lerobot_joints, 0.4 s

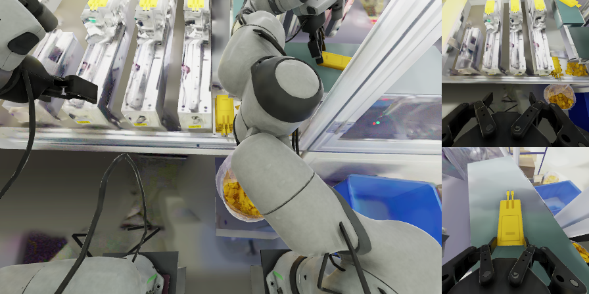R joints -140 -78 92 -66 43 90 84, 691 -386 222, -21 -54 -82, -93 37 0, 68. L joints 4 -63 5 -162 3 126 8, 349 290 381, 46 1 -89, -3 -100 -3, 88. Camera 49 0 719, 48 -3 -88, -2 -100 2
{"right_j1.pos": -139.9, "right_j2.pos": -78.0, "right_j3.pos": 92.3, "right_j4.pos": -66.1, "right_j5.pos": 43.3, "right_j6.pos": 90.5, "right_j7.pos": 83.8, "right_grip.pos": 77, "left_j1.pos": 4.0, "left_j2.pos": -62.9, "left_j3.pos": 5.2, "left_j4.pos": -161.6, "left_j5.pos": 2.6, "left_j6.pos": 126.0, "left_j7.pos": 7.7, "left_grip.pos": 100}

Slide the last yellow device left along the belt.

{"right_j1.pos": -141.7, "right_j2.pos": -78.5, "right_j3.pos": 91.1, "right_j4.pos": -59.0, "right_j5.pos": 41.3, "right_j6.pos": 82.6, "right_j7.pos": 92.1, "right_grip.pos": 62, "left_j1.pos": 4.0, "left_j2.pos": -62.9, "left_j3.pos": 5.2, "left_j4.pos": -161.6, "left_j5.pos": 2.6, "left_j6.pos": 126.0, "left_j7.pos": 7.7, "left_grip.pos": 100}
